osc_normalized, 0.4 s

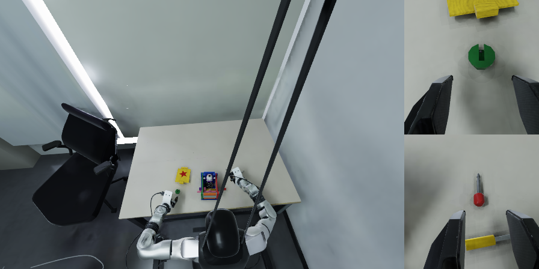R 411 -159 58, 76 23 -61, 35 -94 7, 30. L 304 242 61, 74 -29 -61, -36 -93 0, 48. Camera -77 75 1094, 65 -4 -76, -9 -100 -2

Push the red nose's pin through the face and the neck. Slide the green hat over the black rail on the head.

[0.000, -0.010, -0.018, 0.036, 0.050, -0.028, 0.29, 0.000, 0.000, 0.000, 0.000, 0.000, 0.000, -0.13]
